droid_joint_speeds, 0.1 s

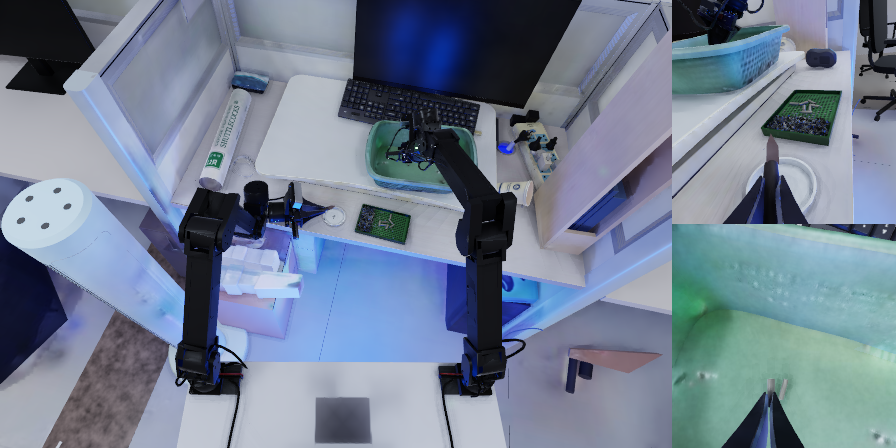R joints 11 131 118 -38 2 3, 589 -197 52, 58 6 -81, 12 -99 1, 4. L joints -9 134 66 52 71 22, 435 56 -9, 14 -99 -10, -99 -13 -7, 11. Camera -134 29 873, 51 -2 -86, 0 -100 2

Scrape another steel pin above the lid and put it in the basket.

[-0.03, 0.09, 0.04, 0.00, 0.00, -0.01, 1.00, 0.00, 0.00, 0.00, 0.00, 0.00, 0.00, 1.00]
